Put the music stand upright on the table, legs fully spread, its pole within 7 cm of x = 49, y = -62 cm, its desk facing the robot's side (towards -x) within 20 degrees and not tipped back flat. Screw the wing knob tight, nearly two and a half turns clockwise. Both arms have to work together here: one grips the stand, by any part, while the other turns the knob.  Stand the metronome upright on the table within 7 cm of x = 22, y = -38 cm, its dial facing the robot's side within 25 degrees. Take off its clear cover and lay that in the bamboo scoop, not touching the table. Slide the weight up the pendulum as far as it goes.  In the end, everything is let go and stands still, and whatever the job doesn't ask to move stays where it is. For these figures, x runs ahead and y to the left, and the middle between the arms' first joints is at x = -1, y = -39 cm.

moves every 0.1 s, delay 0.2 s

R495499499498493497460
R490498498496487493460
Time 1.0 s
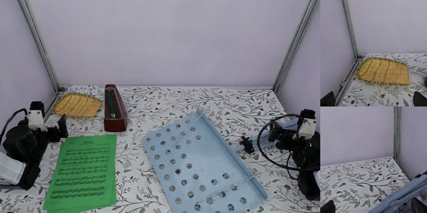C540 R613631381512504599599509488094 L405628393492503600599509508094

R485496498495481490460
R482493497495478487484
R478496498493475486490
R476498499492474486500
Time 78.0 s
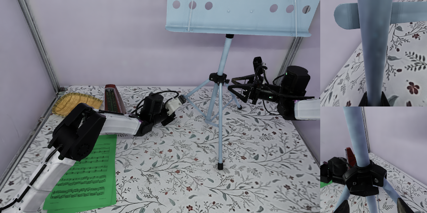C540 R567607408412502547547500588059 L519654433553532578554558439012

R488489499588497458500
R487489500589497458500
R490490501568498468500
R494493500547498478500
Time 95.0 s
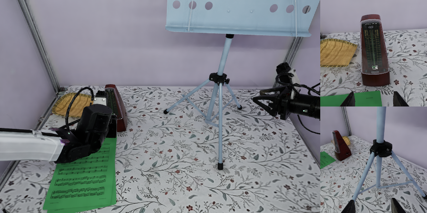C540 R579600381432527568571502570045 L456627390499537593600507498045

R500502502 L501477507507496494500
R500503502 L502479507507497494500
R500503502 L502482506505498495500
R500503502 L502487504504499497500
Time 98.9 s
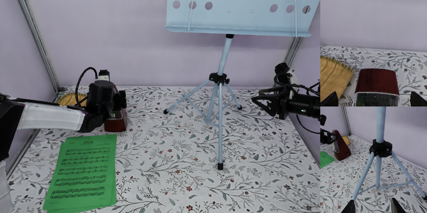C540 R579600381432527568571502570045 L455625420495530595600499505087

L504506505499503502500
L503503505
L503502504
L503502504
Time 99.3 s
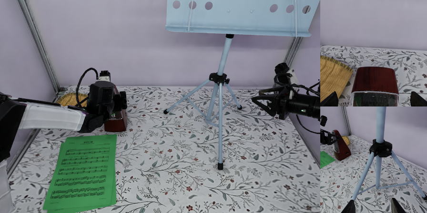C540 R579600381432527568571502570045 L455626421496531595600499504087

L503502504
L503502504
L503502504
L503502504
L503501503
L502499501
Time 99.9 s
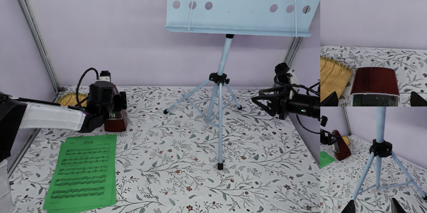C540 R579600381432527568571502570045 L455626421497531595600500503087

L501498501
L501498501
L501498501
L501498501
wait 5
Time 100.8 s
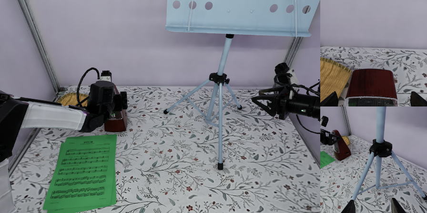C540 R579600381432527568571502570045 L456626422497531595600501502087

hold
R492497495498498497500 L500500499500500500492
R485495489496496494500 L500500499500500500492
R478494484494494492500 L500500499500500500484
R476497480491495490500 L500500499500500500484
R477502477489495489500 L500500499500500500484
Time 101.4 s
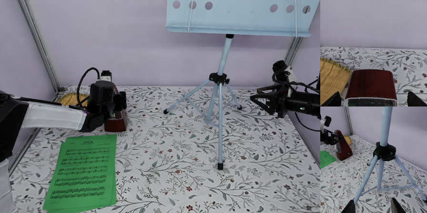C540 R576598381430528566569499573045 L456626422498531595600501502078

R476503475488495487500 L500500499500500500484
R476504474487495486500 L500500499500500500484
R474506473486495485500 L500500499500500500484
R472511473485495484500 L501500499500500500484
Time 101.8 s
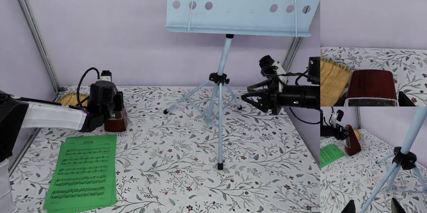C540 R567594377428536560563497578045 L456626422497531595600501502058

R472517473483495482500 L501500499500500500492
R473520474483495481500 L501485500502500499492
R475521475484496481500 L501470500504500498492
R484520480486498484500 L501466500505500497490
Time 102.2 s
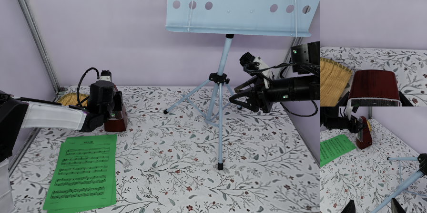C540 R553590369429551548554495584045 L456626422497531595600501503054

R483522479486497484500 L504452497507500496490
R480521479486497483500 L506439493510500494490
R485518482489498486500 L505439493511500494490
R482519480488497485500 L511434486513500492490
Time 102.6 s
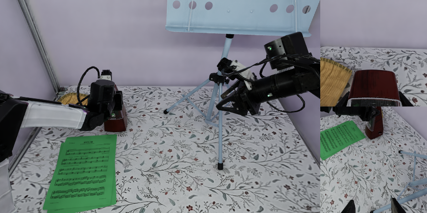C540 R544592364433564538547496588045 L456626422497532595600502503054

R483520479487497483500 L517429480515500490490
R488514484489498486500 L515430483516500490490
R495515487491500490500 L517433476516499489490
R510515491492503493500 L515441471515498489490
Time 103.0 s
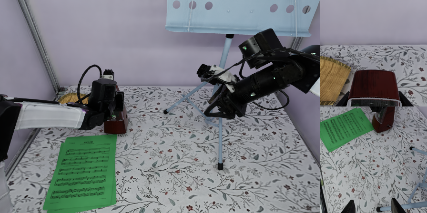C540 R534594360439574529540497592045 L459624418500535594600504499054

R513510494494504495500 L509449475513497490490
R511507495495504496500 L512457469511498490490
R510507496496503497500 L513460467511498490490
R510506497496503497500 L507460472511496490490
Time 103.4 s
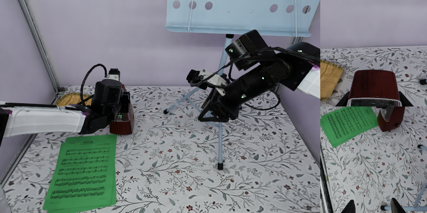C540 R531596358442578525537498593045 L466619412504532595600503495054

R509505497496503498500 L511459468511496489490
R509505497496503498500 L513458468511496488490
R509505497496503498500 L507458473511495488490
R509505497496503498500 L509460469510496488490
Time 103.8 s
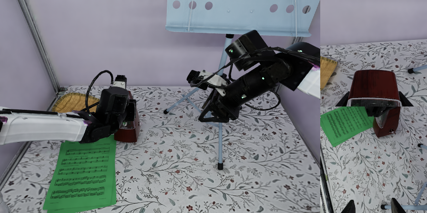C540 R532597357442578524537499593045 L473620402508533594599503490054

R509505497496503498500 L510462468510496488490
R509505497496503498500 L504463474510495489490
R509505497497503498500 L508464470509495489490
R507504498498502498500 L510465468508495489490
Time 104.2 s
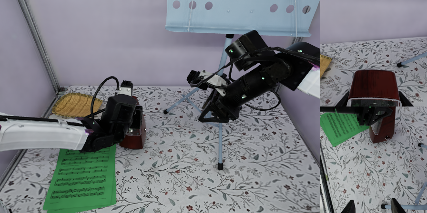C540 R532597357443578524538499593045 L480620393512532594599503487054

R505503498 L504464474508494489490
R504502498 L508465470508495489490
R504502498 L508465469508495488490
R503502498 L503465475508494488490
